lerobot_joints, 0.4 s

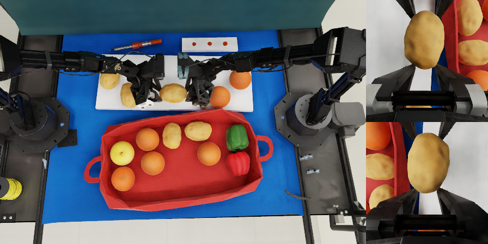R joints -19 5 33 39 28 -47, 76 -52 87, -12 54 -83, 99 1 -13, 34. L joints 17 6 31 -37 27 45, 76 40 91, -10 -56 -82, -99 -1 13, 35. Camera -300 -30 977, 30 -1 -95, -2 -100 0
{"right_j1.pos": -18.5, "right_j2.pos": 4.7, "right_j3.pos": 32.7, "right_j4.pos": 38.5, "right_j5.pos": 28.0, "right_j6.pos": -47.2, "right_grip.pos": 54, "left_j1.pos": 17.4, "left_j2.pos": 5.5, "left_j3.pos": 31.2, "left_j4.pos": -37.4, "left_j5.pos": 26.8, "left_j6.pos": 44.6, "left_grip.pos": 55}

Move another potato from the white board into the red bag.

{"right_j1.pos": -11.3, "right_j2.pos": -2.6, "right_j3.pos": 28.5, "right_j4.pos": 24.2, "right_j5.pos": 36.5, "right_j6.pos": -27.9, "right_grip.pos": 54, "left_j1.pos": 8.3, "left_j2.pos": -1.8, "left_j3.pos": 29.4, "left_j4.pos": -21.3, "left_j5.pos": 27.1, "left_j6.pos": 19.8, "left_grip.pos": 54}
